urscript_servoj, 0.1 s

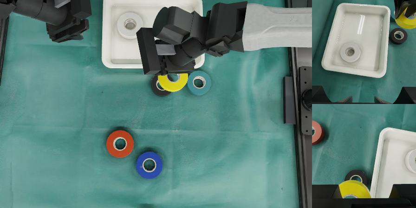R joints -7 107 84 -41 -9 -21, 64 -57 108, -7 45 -89, 98 21 3, 24. L joints 25 77 62 -40 8 17, 138 179 156, 13 -57 -81, -99 -16 -5, 41. Camera -155 8 797, 17 -3 -98, 1 -100 4
servoj([-0.1249, 1.8736, 1.4644, -0.7152, -0.1511, -0.3637]) # right
rq_move(173) # right
servoj([0.4343, 1.3505, 1.0892, -0.7003, 0.1483, 0.2961]) # left
rq_move(115) # left

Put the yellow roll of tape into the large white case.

servoj([-0.2703, 2.0539, 1.6880, -0.7735, -0.1737, -0.3982]) # right
rq_move(255) # right
servoj([0.4343, 1.3338, 1.0760, -0.7094, 0.1503, 0.2956]) # left
rq_move(111) # left
